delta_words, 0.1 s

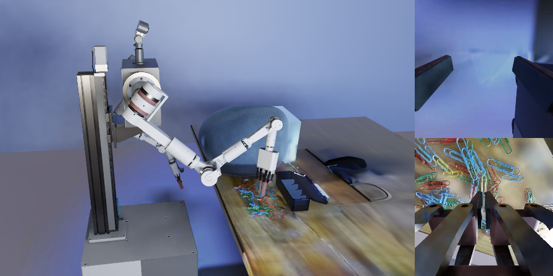R 243 843 1619, -13 98 -14, 72 0 -70, 4. L -169 1209 2398, 30 95 6, 18 0 -98, 78. Base. Camera 873, 0 34 94, 100 0 0

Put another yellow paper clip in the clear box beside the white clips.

R down 3 tipaway 0 close 1 L right 0 B500500500
